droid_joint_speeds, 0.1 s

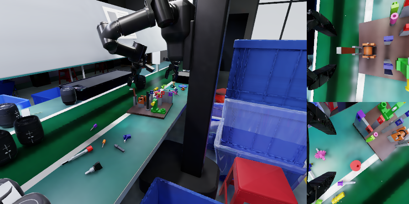R joints 65 -41 -18 -148 11 48 44, 136 -301 156, 17 25 -95, 82 -57 0, 105. L joints -72 33 -114 -125 -53 22 -80, 322 44 189, 33 4 -94, -11 99 0, 86. Camera -341 1039 533, 40 -83 -38, -90 -43 0

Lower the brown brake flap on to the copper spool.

[0.00, 0.00, 0.00, 0.00, 0.00, 0.00, 0.00, 0.00, 0.04, -0.04, -0.04, 0.21, 0.00, -0.05, 0.15, 0.53]
